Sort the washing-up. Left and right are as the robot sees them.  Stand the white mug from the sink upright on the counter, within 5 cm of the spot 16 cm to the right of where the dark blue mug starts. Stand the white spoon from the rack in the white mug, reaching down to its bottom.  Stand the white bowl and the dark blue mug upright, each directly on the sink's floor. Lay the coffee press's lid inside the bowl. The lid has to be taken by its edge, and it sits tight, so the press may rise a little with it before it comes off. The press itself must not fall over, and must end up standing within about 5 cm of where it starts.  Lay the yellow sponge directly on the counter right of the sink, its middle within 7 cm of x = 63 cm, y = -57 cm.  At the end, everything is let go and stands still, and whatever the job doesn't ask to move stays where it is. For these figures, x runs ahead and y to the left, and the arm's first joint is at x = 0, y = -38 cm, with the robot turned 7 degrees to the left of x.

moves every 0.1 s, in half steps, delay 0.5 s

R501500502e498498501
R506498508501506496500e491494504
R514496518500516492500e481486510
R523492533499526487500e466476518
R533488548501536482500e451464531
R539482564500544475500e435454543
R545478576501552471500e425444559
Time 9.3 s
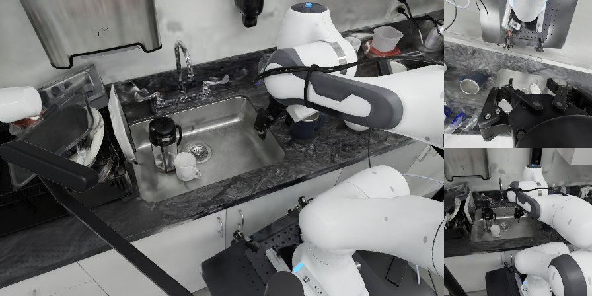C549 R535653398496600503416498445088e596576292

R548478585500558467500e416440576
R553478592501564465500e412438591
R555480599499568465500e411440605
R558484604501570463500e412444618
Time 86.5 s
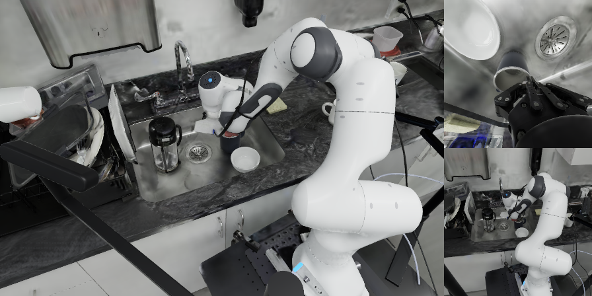C549 R497729475511594531403504525007e562595401

R493510504
R493510502
R493510502
R493510502501500504528
R493510502501500504528
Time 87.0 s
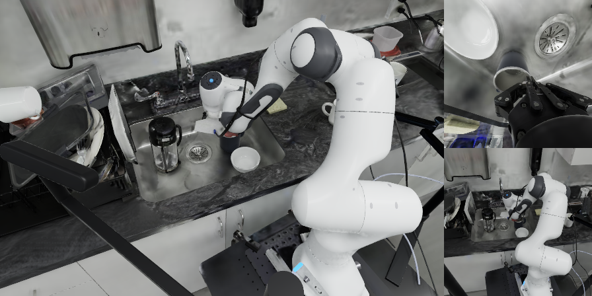C549 R496729476510594532403502525007e563595401

R493510502501500504528
R491502502501502504515
R491492502
R493484502
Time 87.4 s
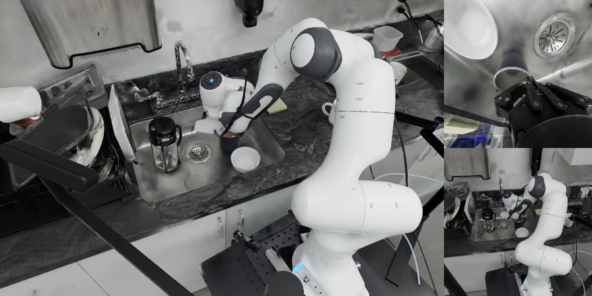C549 R496729476510594532403502525007e563595402

R496484501
R499486498
R501488496
R505490495
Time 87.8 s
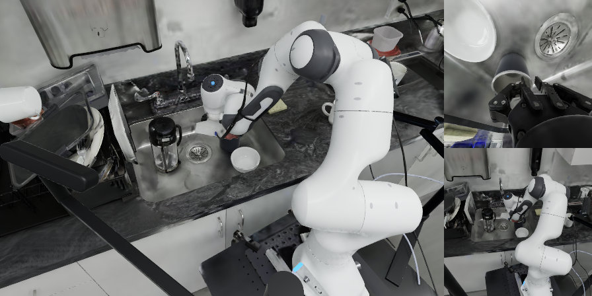C549 R496732477508595531403500526035e563597403

R507492496
R509492496
R507472489
R505454481
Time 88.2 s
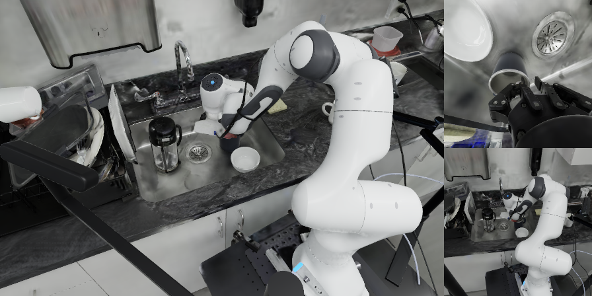C549 R495731477508594532403499526035e563597403

R505432458499506498500
R510418438495512495500
R507402407493530494513
R505388384491544494513
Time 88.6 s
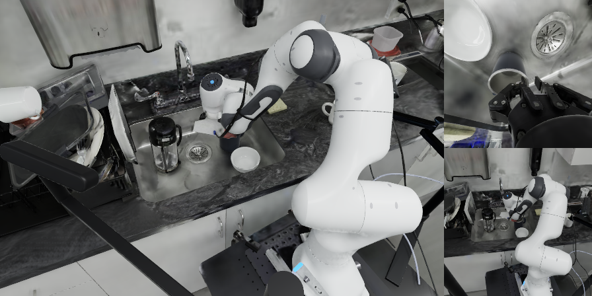C549 R494730477507594532403499526035e563596402

R486380370490558498527
R474376369491568502516
R451384384491572510539
R434394402491574518526
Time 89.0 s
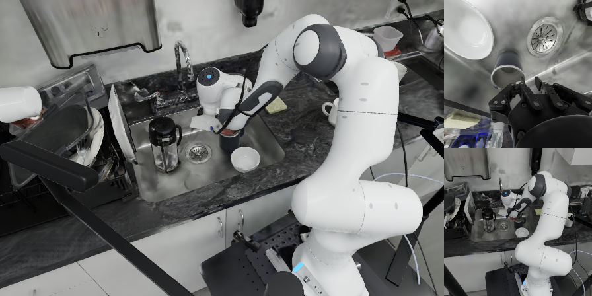C549 R493722474509594533404499529035e563591398

R411412429487572528523
R393428450485570535510
R382446476482562539500
R375460497482556539500
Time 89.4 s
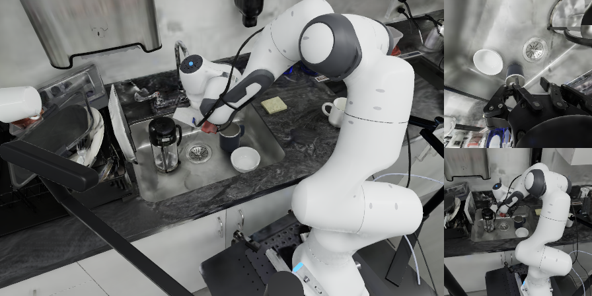C549 R487704457516596524417500556062e560578386

R382476511481544534500
R384494516481534532500
R402514518480524528500
R418526520481518524500
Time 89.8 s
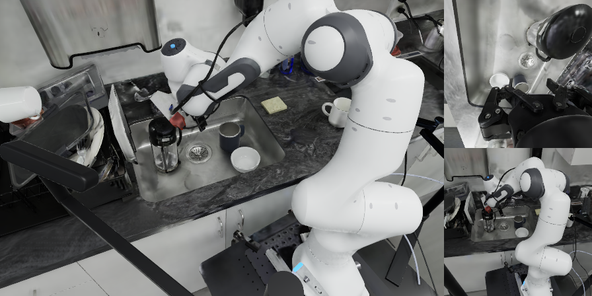C549 R474690445511598515444493583087e557572376

R441526520485510519500
R457522516488506513500
R468514512491504510500
R473508509492504508500
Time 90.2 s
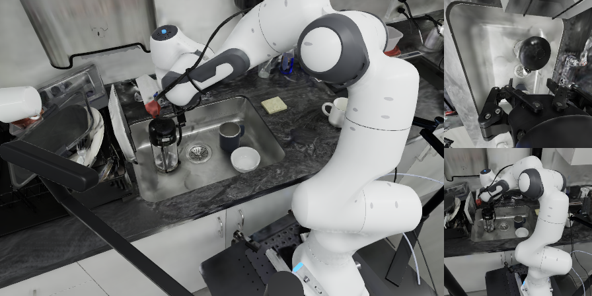C549 R459684445499599511466490594087e555574379

R475506510494502509500
R475506508494502509500
R479508509494500507500
R484508506495500505500
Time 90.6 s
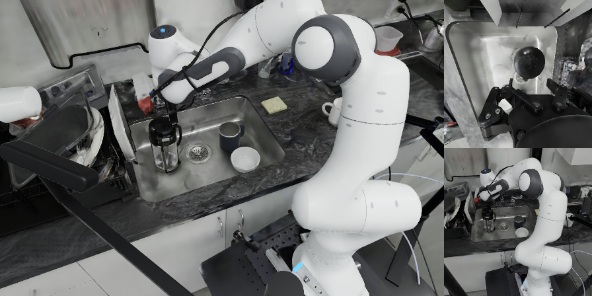C549 R455686446495600507470491595087e554577383

R491506504
R496502501
hold
R502496499
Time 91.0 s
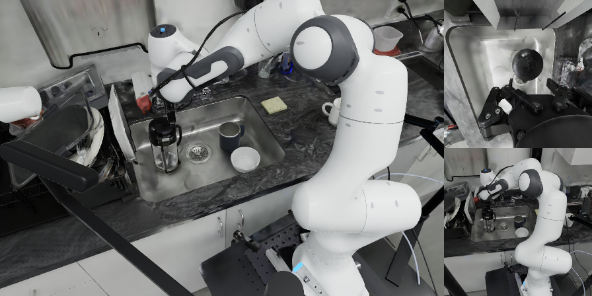C549 R453686447493600507472492596087e553578384

R504496499
R504496499
R504496499
R504496499
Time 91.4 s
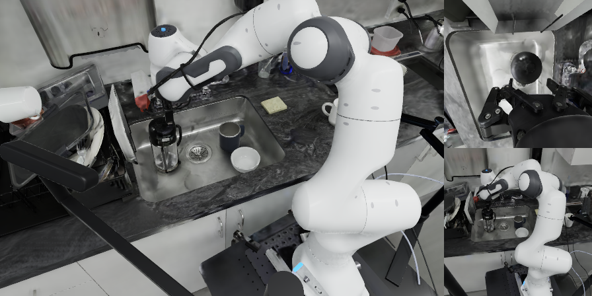C549 R451687448491600504473494596087e553580386

R504496499
R504496499
R504496499
R504496499
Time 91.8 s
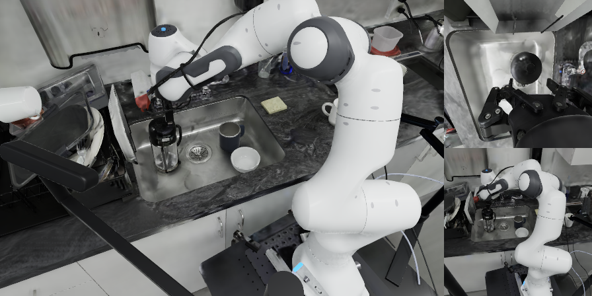C549 R451687448491599504472494596087e553580386

R504496499
R504496499
R504496499
R505498497
R505500497
R505502497
R503502497
R503502495
R511520497
R517538496
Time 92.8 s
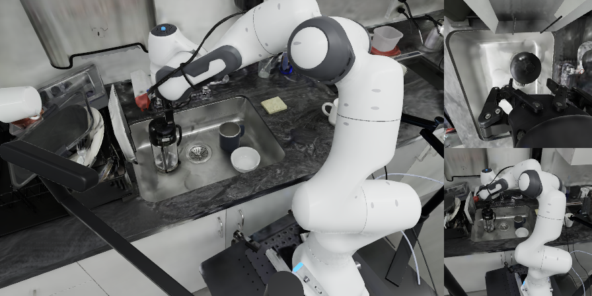C549 R451687448491599505472493596087e553579386

R516550500
R514556503
R505554505
R494552507
R484544506
R474538504
